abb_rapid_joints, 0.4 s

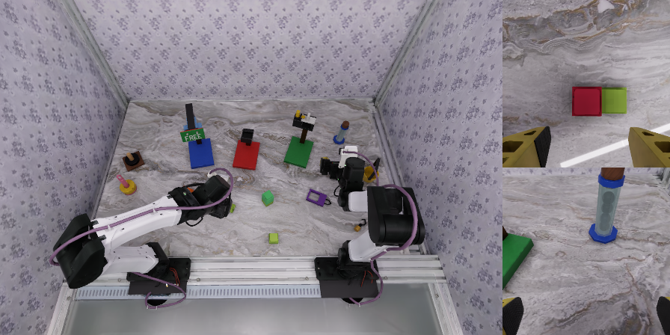R joints -3 88 21 41 2 -1, 379 -331 70, 89 -9 -45, -8 -100 4, 93. L joints -53 69 41 -35 -14 -28, 205 117 86, 46 -17 -87, -34 -94 0, 55. Camera -169 -1 957, 50 0 -86, 0 -100 -1
T_ROB_R: MoveAbsJ [-3.0,88.2,20.6,41.3,2.2,-1.0], vmax, fine, tool0;
T_ROB_R: g_MoveTo 93.0;
T_ROB_L: MoveAbsJ [-53.3,69.2,40.7,-35.4,-14.4,-28.0], vmax, fine, tool0;
T_ROB_L: g_MoveTo 54.5;

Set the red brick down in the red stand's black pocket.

T_ROB_L: MoveAbsJ [-53.0,69.0,40.1,-36.3,-13.3,-27.7], vmax, fine, tool0;
T_ROB_L: g_MoveTo 53.6;
